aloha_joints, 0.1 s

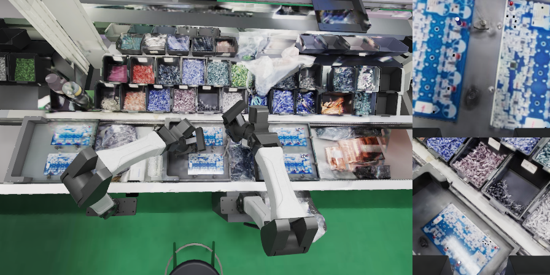R joints 2 71 53 -35 -28 -32, 295 -208 242, 51 48 -71, 69 -73 0, 15. L joints -49 107 70 -34 12 31, 237 -12 129, 5 -38 -92, -99 -14 1, 19. Camera 36 -67 956, 31 -6 -95, -1 -100 6
[-0.850, 1.873, 1.225, -0.587, 0.217, 0.541, 0.25, 0.043, 1.239, 0.933, -0.617, -0.480, -0.550, 0.20]

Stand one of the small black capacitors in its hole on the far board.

[-0.850, 1.872, 1.232, -0.584, 0.218, 0.541, 0.25, 0.043, 1.239, 0.933, -0.617, -0.480, -0.550, 0.20]
